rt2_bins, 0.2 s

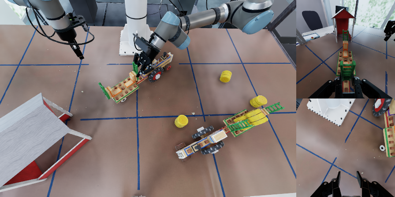R 273 -317 170, 0 0 -100, 87 49 0, 55. L 385 -10 138, 43 -56 -71, -80 -60 0, 32. Camera 803 5 700, -42 7 -90, 6 100 5

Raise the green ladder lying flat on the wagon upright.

0 128 128 128 128 128 128 93 128 128 128 128 128 128 192
